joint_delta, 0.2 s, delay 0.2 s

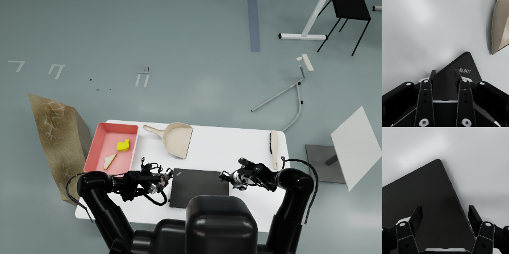R joints 101 -21 -45 90 15 8 -22, 345 -145 56, 9 21 -97, -42 -88 -23, 71. L joints -75 41 17 -109 -13 32 22, 340 169 60, 34 -21 -92, 78 -47 40, 34. Camera -16 47 1278, 49 2 -87, 7 -100 2

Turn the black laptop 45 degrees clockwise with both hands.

R464529498475488482518499 L549485505509517516445501
